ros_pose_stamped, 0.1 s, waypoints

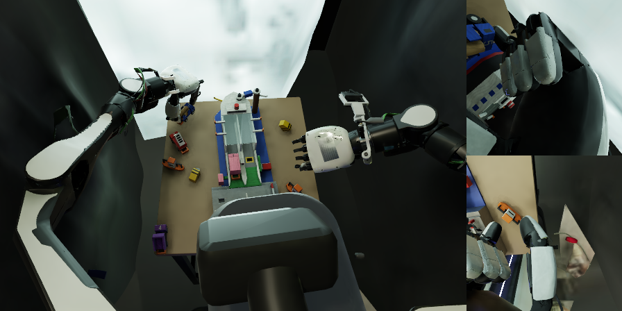R 367 -182 125, -25 0 -97, 5 -100 -1, 27, tips 43 100 66, 46 47 72, 22 75 5, 35 74 -9, 46 75 -28. L 609 163 48, -29 -40 -87, 81 -58 0, 57, tips 37 -115 75, 39 -32 78, 22 -73 14, 35 -74 -2, 50 -73 -16. Camera 22 43 765, 51 -3 -86, -4 -100 1
right_pose: {position: {x: 0.3667, y: -0.1825, z: 0.1252}, orientation: {x: -0.992, y: -0.024, z: 0.126, w: 0.001}}
right_gripper: {position: 0.0271}
right_thumb: {thumb_x: 0.0434, thumb_y: 0.0996, thumb_z: 0.0657}
right_index: {index_x: 0.0456, index_y: 0.0468, index_z: 0.0716}
right_middle: {middle_x: 0.0217, middle_y: 0.0745, middle_z: 0.0051}
right_ring: {ring_x: 0.0349, ring_y: 0.0744, ring_z: -0.0089}
right_little: {little_x: 0.0462, little_y: 0.0747, little_z: -0.0281}
left_pose: {position: {x: 0.6088, y: 0.1628, z: 0.0480}, orientation: {x: 0.860, y: 0.443, z: -0.227, w: 0.118}}
left_gripper: {position: 0.0568}
left_thumb: {thumb_x: 0.0368, thumb_y: -0.1145, thumb_z: 0.0748}
left_index: {index_x: 0.0387, index_y: -0.0322, index_z: 0.0775}
left_middle: {middle_x: 0.0219, middle_y: -0.0732, middle_z: 0.0137}
left_ring: {ring_x: 0.0355, ring_y: -0.0739, ring_z: -0.0019}
left_little: {little_x: 0.0505, little_y: -0.0732, little_z: -0.0160}

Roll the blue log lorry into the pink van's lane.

right_pose: {position: {x: 0.3663, y: -0.1834, z: 0.1248}, orientation: {x: -0.991, y: -0.027, z: 0.128, w: 0.002}}
right_gripper: {position: 0.0314}
right_thumb: {thumb_x: 0.0434, thumb_y: 0.0987, thumb_z: 0.0655}
right_index: {index_x: 0.0456, index_y: 0.0470, index_z: 0.0715}
left_pose: {position: {x: 0.5569, y: 0.1647, z: 0.1021}, orientation: {x: 0.838, y: 0.456, z: -0.236, w: 0.184}}
left_gripper: {position: 0.0136}
